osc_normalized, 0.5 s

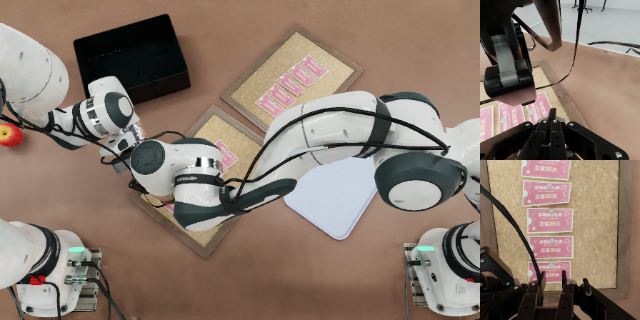R 142 193 63, 1 -1 -100, -64 -77 0, 29. L 153 250 44, -72 -34 -60, -44 90 1, 0. Camera -91 12 1038, 34 1 -94, 0 -100 -1

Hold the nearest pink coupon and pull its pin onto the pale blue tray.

[0.035, 0.025, -0.183, 0.000, 0.000, 0.000, 0.35, 0.014, -0.016, -0.143, 0.000, 0.000, 0.000, 1.00]
